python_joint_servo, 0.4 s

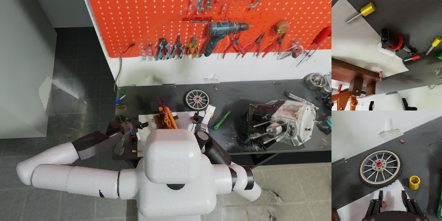R joints -6 30 -31 -129 59 17 -75, 415 -201 84, 80 -22 -55, -38 -90 -20, 39. L joints -91 80 112 -134 85 -27 -25, 374 150 120, 57 -40 -72, 54 84 -4, 61. Camera -117 42 1152, 47 -3 -88, -5 -100 1
right.servo_j([-0.112, 0.522, -0.543, -2.251, 1.030, 0.297, -1.301])
right.gripper.move(0.039)
left.servo_j([-1.584, 1.398, 1.958, -2.334, 1.480, -0.475, -0.430])
left.gripper.move(0.061)

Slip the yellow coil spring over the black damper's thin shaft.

right.servo_j([-0.196, 0.496, -0.503, -2.169, 0.824, 0.338, -1.274])
right.gripper.move(0.040)
left.servo_j([-1.619, 1.302, 1.917, -2.310, 1.164, -0.549, -0.652])
left.gripper.move(0.063)
